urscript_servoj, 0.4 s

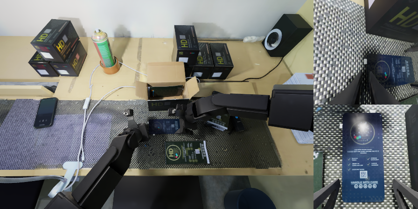R joints -48 34 97 -81 -39 24 26, 447 -82 25, 1 48 -88, 100 -1 0, 86. L joints -8 -12 -32 96 41 24 -30, 432 60 26, 59 -38 -71, -1 -88 47, 13. Torso joints 14. Base. Camera 218 26 624, 48 -3 -88, -3 -100 2
servoj([-0.8370, 0.5874, 1.6883, -1.4201, -0.6745, 0.4222, 0.4470]) # right
rq_move(36) # right
servoj([-0.1432, -0.2114, -0.5578, 1.6814, 0.7108, 0.4189, -0.5297]) # left
rq_move(221) # left
set_torso([0.014])
set_base([0.000, 0.000, 0.0000])

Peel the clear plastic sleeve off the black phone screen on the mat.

servoj([-0.8304, 0.5794, 1.6883, -1.3999, -0.6663, 0.4226, 0.4340]) # right
servoj([-0.1418, -0.2114, -0.5578, 1.6654, 0.7155, 0.4056, -0.5187]) # left
set_base([0.000, 0.000, 0.0001])
